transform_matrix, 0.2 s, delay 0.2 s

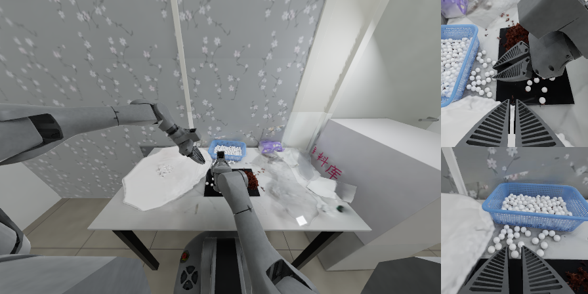R 481 31 49, 83 4 -56, 5 -100 0, 21. L 429 129 123, 13 -47 -87, -99 3 -16, 7. Base. Camera -117 23 576, 84 1 -54, 0 -100 0
right matrix: 0.556 0.046 0.830 0.481 0.026 -0.999 0.038 0.031 0.831 0.000 -0.557 0.049; gripper: 0.021
left matrix: -0.100 -0.987 0.128 0.429 -0.883 0.028 -0.469 0.129 0.459 -0.160 -0.874 0.123; gripper: 0.007
base: 0.000 0.000 0.000

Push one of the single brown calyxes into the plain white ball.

right matrix: 0.561 0.048 0.827 0.492 0.014 -0.999 0.048 0.038 0.828 -0.015 -0.560 0.030
left matrix: -0.099 -0.987 0.129 0.429 -0.883 0.027 -0.469 0.129 0.459 -0.161 -0.874 0.123; gripper: 0.003
